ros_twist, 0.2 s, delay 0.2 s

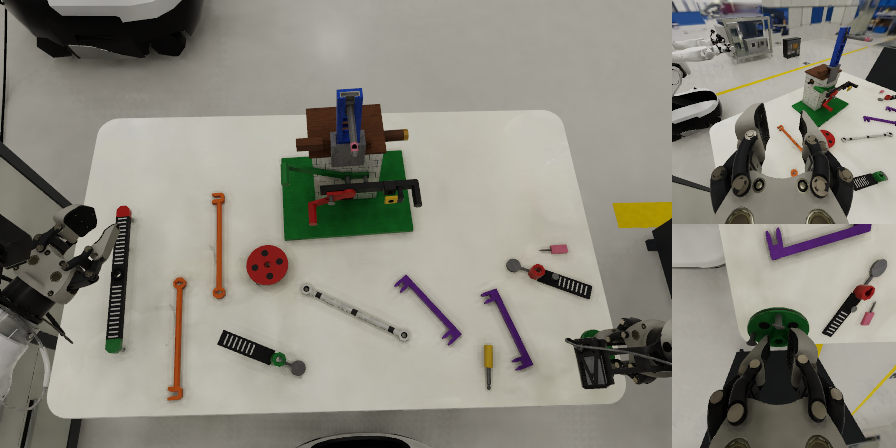R 280 -384 94, 9 18 -98, 100 1 9, 21. L 469 356 281, 80 -59 -3, -59 -80 0, 41. Camera 186 53 897, 39 -2 -92, -6 -100 0

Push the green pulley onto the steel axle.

right_twist: {linear: {x: 0.047, y: 0.086, z: 0.059}, angular: {x: 0.68, y: -0.05, z: -0.28}}
right_gripper: {position: 0.000}
left_twist: {linear: {x: 0.000, y: 0.000, z: 0.000}, angular: {x: 0.00, y: 0.00, z: 0.00}}
left_gripper: {position: 0.040}
